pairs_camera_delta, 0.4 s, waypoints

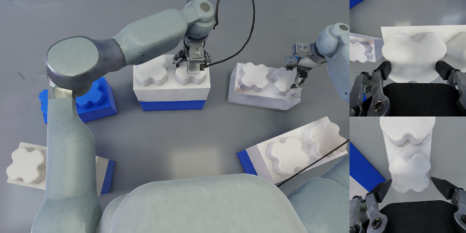R 508 -170 1062, 0 25 97, 15 -96 25, 101. L 61 -189 942, 0 25 97, -100 3 -1, 91. Camera 1205, 0 -25 -97

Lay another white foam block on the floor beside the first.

R: position x=+0 y=+0 z=+0 | L: position x=+0 y=-10 z=-59 rotation rx=+0.4 ry=+0.2 rz=+0.0 grip=-31
